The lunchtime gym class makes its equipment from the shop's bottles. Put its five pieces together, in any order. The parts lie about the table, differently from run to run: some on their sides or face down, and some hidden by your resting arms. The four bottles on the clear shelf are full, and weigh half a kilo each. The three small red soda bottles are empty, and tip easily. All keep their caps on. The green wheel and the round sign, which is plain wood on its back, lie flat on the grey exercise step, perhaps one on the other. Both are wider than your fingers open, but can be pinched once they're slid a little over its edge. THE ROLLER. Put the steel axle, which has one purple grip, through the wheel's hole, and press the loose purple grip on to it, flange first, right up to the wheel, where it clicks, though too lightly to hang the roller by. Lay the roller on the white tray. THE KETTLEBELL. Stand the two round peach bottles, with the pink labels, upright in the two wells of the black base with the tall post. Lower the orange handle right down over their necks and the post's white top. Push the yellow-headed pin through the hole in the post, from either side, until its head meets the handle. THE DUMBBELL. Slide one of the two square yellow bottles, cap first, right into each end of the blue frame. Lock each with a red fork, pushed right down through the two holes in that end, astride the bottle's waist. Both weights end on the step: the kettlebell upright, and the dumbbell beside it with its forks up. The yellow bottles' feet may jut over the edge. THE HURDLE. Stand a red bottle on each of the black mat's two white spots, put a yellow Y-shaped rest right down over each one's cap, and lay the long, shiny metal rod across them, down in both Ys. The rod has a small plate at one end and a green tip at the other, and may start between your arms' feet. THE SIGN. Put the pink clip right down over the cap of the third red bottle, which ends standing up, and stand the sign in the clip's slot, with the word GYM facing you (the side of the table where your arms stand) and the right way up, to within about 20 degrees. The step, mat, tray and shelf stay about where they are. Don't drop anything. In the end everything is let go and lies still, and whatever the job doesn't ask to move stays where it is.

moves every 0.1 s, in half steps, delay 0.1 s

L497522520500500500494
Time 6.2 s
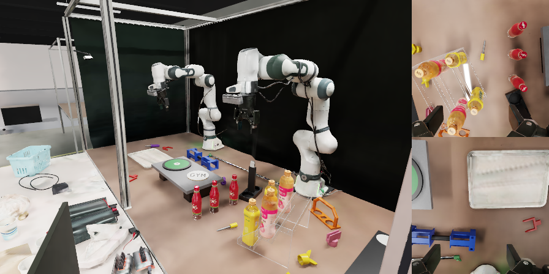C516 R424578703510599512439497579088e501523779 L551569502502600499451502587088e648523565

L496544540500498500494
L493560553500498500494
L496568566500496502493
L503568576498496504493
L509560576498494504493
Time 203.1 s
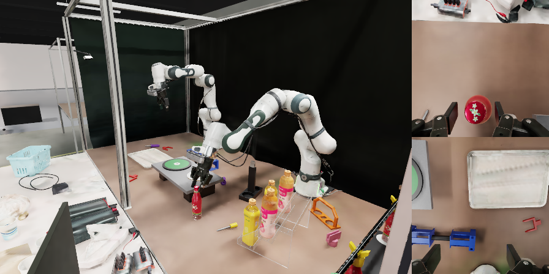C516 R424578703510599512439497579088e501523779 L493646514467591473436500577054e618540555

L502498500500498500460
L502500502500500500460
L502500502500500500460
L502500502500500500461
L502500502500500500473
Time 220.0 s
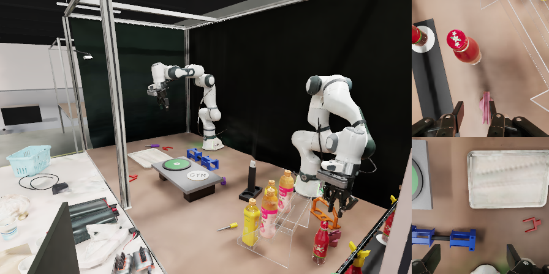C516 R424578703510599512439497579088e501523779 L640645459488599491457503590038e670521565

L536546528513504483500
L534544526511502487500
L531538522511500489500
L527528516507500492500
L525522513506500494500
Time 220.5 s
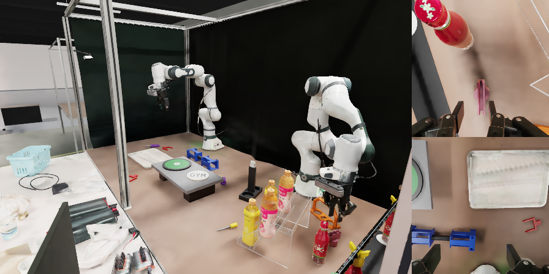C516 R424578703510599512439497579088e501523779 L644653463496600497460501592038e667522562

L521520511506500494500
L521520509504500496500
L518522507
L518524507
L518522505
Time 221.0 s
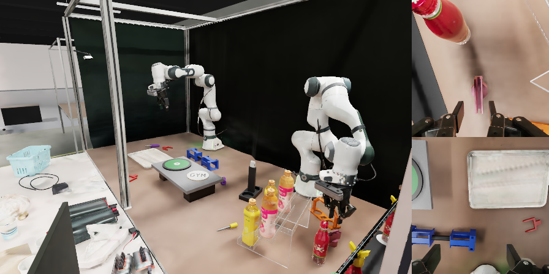C516 R424578703510599512439497579088e501523779 L645657464498600499460500592038e665522560

L516516505
L514510503
L514506501
L512504501
L512504501
L512504501
L512504501
L512504501
L510504501
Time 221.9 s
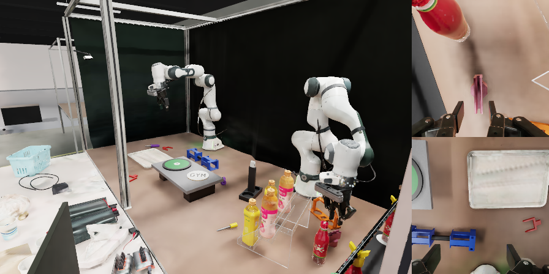C516 R424578703510599512439497579088e501523779 L646658465499600499460500592038e665522559

L508504502
L504502502
hold
hold
hold
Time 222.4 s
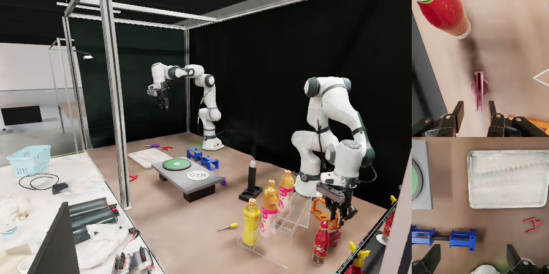C516 R424578703510599512439497579088e501523779 L647659465499600500460500592038e665522558

L498522500
L498544500
L498564502
L494572502
L494558500
L492548498
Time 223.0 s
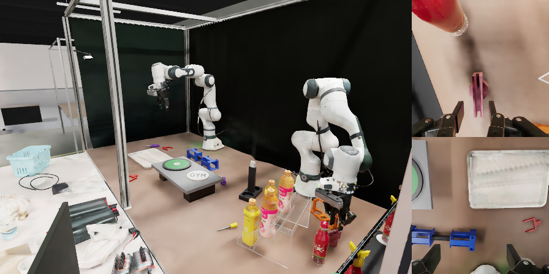C516 R424578703510599512439497579088e501523779 L648667465500600499462501592038e661524554

L492538496
L492528494
L494524494
L494520494
L494520494
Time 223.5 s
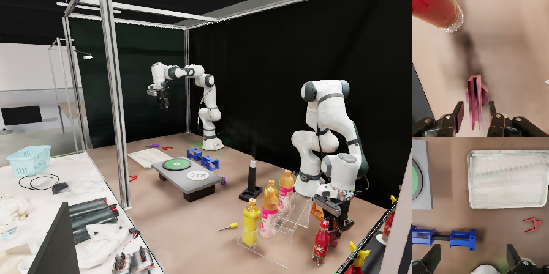C516 R424578703510599512439497579088e501523779 L648674466501600500462501592038e657526548

L494516494
L494516494
L494516492
L492512493
L492508493
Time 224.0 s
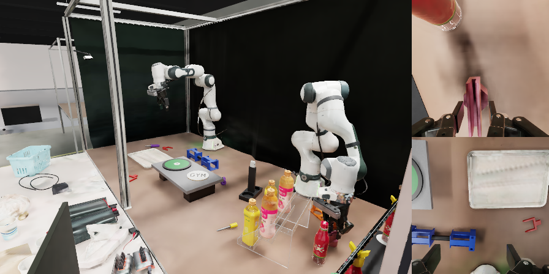C516 R424578703510599512439497579088e501523779 L648677466501600500462500592038e655527546

L492502493
L494500492
L493498490
L493498490
L491498491
L491498491
L491498491
L491498491
L491498491
L494498492
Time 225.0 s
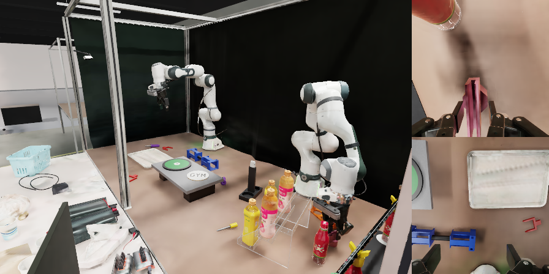C516 R424578703510599512439497579088e501523779 L648678466500600500461500592038e655527545

L496500494
L498500496
hold
hold
L498500498502500500462
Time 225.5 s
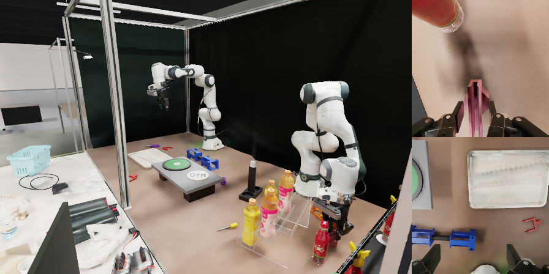C516 R424578703510599512439497579088e501523779 L647678465499600499461500592038e655527545

L498500500502500500462
L498502500502500500463
L498502502502500500477
L498502502502500500483
L498502502502500500483
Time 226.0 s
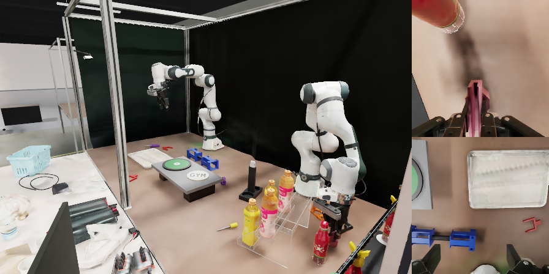C516 R424578703510599512439497579088e501523779 L647678465499600499461500592017e655528545

L498502502502500500483
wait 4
L498494502
L498488502
L498474502
L500462502
L500440502
L502418504
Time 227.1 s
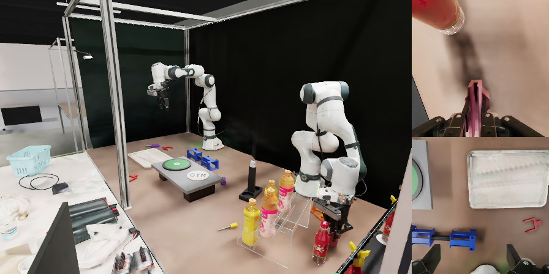C516 R424578703510599512439497579088e501523779 L647677464499600501461499592017e655527546

L504396508
L505382510
L505404514
L505430518
L507458518
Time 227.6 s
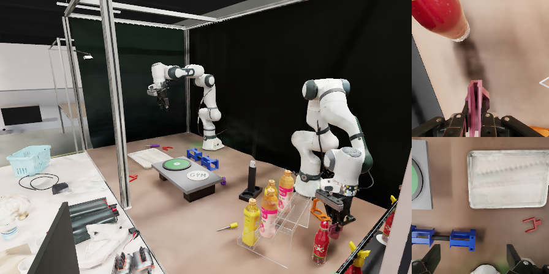C516 R424578703510599512439497579088e501523779 L646664463498600501462498593017e660524552

L509476519498496496490
L511484519498496496490
L511484519498496496490
L511484517498496496490
L511484517498496496490
L511484517498496496490
L511484517498496496490
L511484517498496496490
L509482517
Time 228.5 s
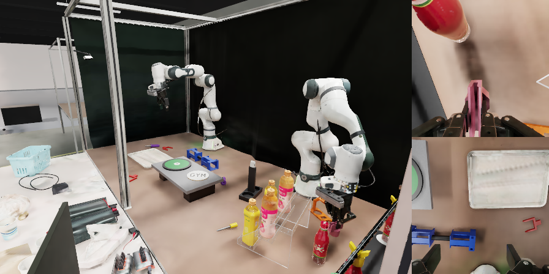C516 R424578703510599512439497579088e501523779 L646663463499600501462498592017e662523554

L505482516
L501484512
L500488508
L500492504
L500494502
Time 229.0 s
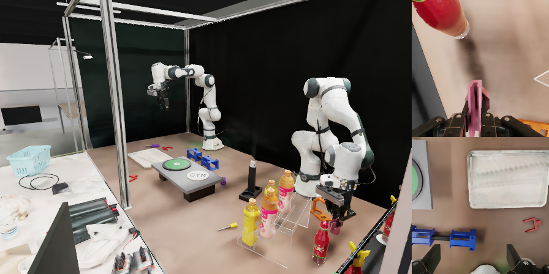C516 R424578703510599512439497579088e501523779 L647661465499600501461499592017e663523557

hold
hold
hold
hold
L496454498498508498490
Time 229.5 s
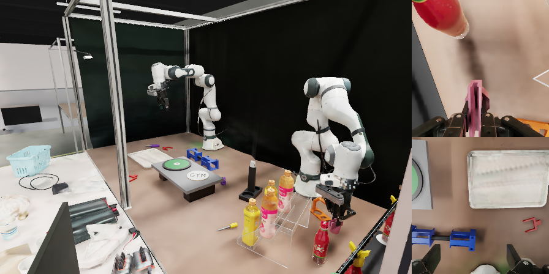C516 R424578703510599512439497579088e501523779 L647661465499600500461499592017e664522558

L492408496496518496490
L486370493492530496490
L479346489490538497490
L479354489488544495490
L479370489490550493490
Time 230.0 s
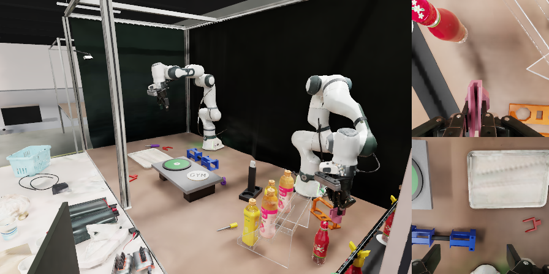C516 R424578703510599512439497579088e501523779 L646644465503600497474504596017e671521567

L479392489489554491490
L477408485491556489490
L475418481493558486490
L473422480493558484490
L469424478493558482490
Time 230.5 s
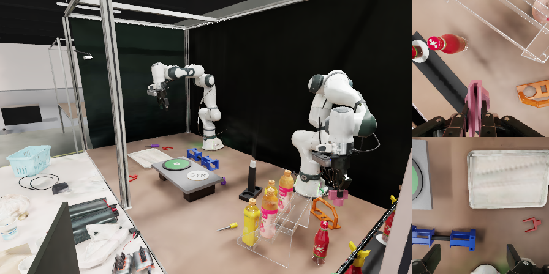C516 R424578703510599512439497579088e501523779 L644624464506599489504511599017e679521579

L465426478493558482490
L456428477495558482490
L450430475495558482490
L440440470495556480490
L430448466497556478490
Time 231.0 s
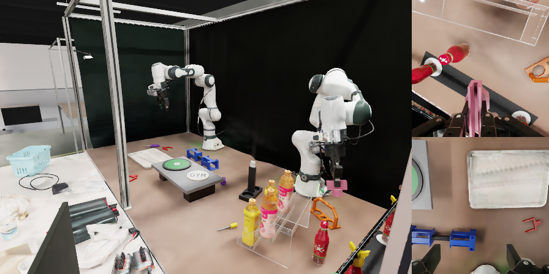C516 R424578703510599512439497579088e501523779 L638612462511597481537514592017e681521581

L416466463497556476490
L405482456498556474490
L399508448500552474490
L394530442502548474490
L402540440503542476490
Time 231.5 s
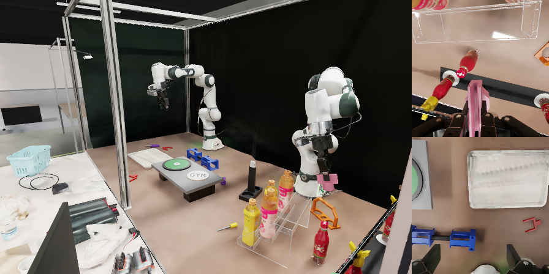C516 R424578703510599512439497579088e501523779 L626606459515595473564512576017e678521578

L422564439501538480490
L442582441501534482490
L461584450501530486490
L473580456501524488490
L482572461502520492490
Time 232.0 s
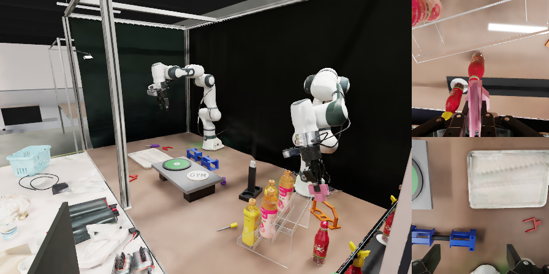C516 R424578703510599512439497579088e501523779 L617615454520593470577504564017e669520570

L488562465502516494490
L492554466502514496490
L494548468502512498490
L494542470502510498490
L494540470502510498490
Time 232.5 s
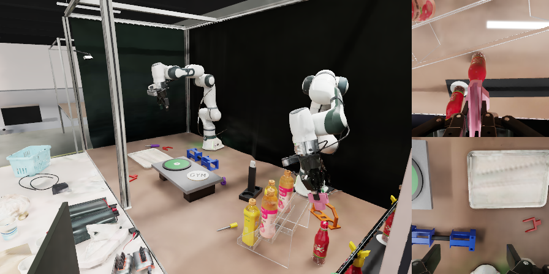C516 R424578703510599512439497579088e501523779 L617622451521593469579503561017e665521566

L492540470502510498490
L492540468500510498490
L490538471500510498490
L492540470502510498490
L492540472502510498490
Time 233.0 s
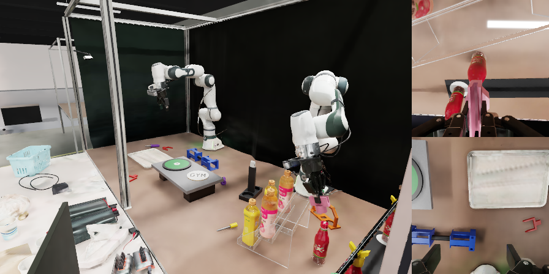C516 R424578703510599512439497579088e501523779 L617625450520593469579503561017e664521565

L492536472502510498490
L490532475502510498490
L489528477502510498490
L489526477502510498490
L489526477502510498490
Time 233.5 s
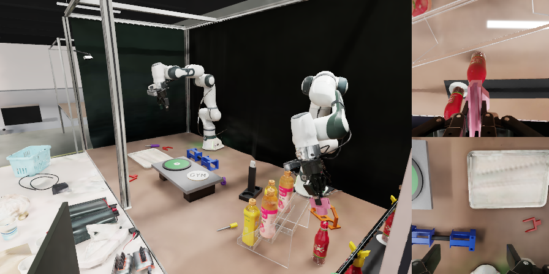C516 R424578703510599512439497579088e501523779 L618626450521593469579503561017e663521564

L489526477502510498490
L489526477502510498490
L489526477502510498490
L491524479502508498490
L491518485
L489508491
L490500493
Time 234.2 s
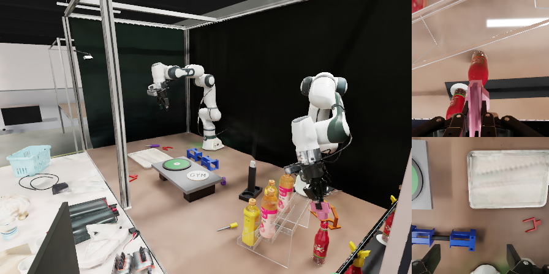C516 R424578703510599512439497579088e501523779 L618630448520593468582502558017e661522562

L490494495
L490494495
L492494496
L492496496
L492496496
L492496496
L492496496
L492496496
L492496496
L494498498
hold
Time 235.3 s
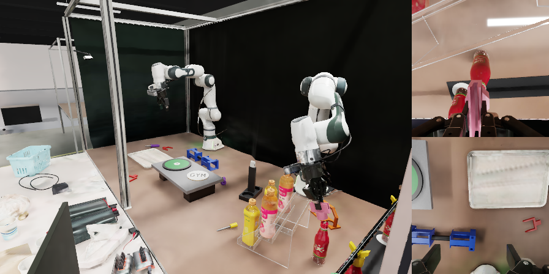C516 R424578703510599512439497579088e501523779 L617629447520593468582502557017e661522562

hold
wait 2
L498502504
L498502504
hold
hold
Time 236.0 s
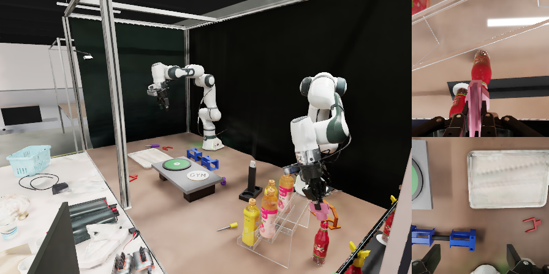C516 R424578703510599512439497579088e501523779 L616630446520593468582502557017e660522562

hold
hold
hold
hold
hold
L502502500
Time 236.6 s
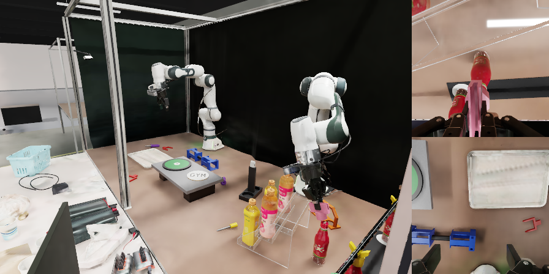C516 R424578703510599512439497579088e501523779 L616630447520593469582502557017e660522561

L502506498
L504508498
L504510496
L504512496498498500490
L502512494
L502512494
L502512492
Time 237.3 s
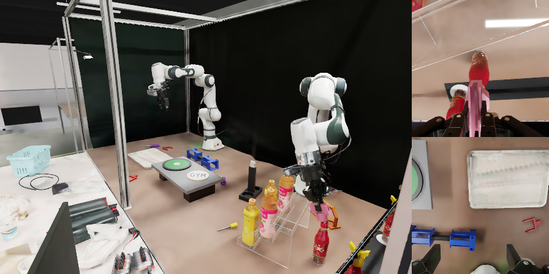C516 R424578703510599512439497579088e501523779 L617631447521593470582500558017e660522561

L501510490
L501508486
L503506484
L503504482
L503504480
